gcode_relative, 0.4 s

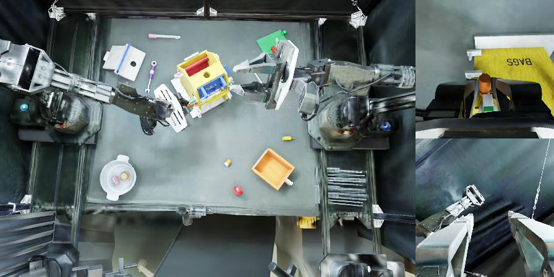R -31 -68 491, -22 95 24, 58 -8 81, 37. L 23 52 118, 28 -40 -87, 85 52 4, 14. Camera -267 -11 1064, 19 0 -98, 2 -100 1

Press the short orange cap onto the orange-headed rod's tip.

T1 G91 G1 X1.6 Y4.0 Z-36.7 A-15.0 B10.4 C-5.5 S35.7
T2 G91 G1 X0.0 Y0.0 Z0.0 A0.0 B0.0 C0.0 S0.0
